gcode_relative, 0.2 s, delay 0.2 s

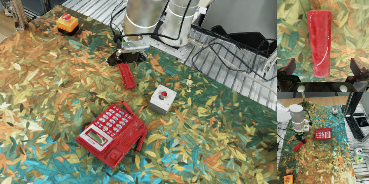R 346 -82 64, -16 -20 -97, 73 -68 3, 97. Camera 923 211 777, -56 -20 -80, -48 87 11

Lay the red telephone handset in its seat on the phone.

G91 G1 X1.1 Y0.4 Z0.3 A-0.1 B-0.2 C0.3 S97.4
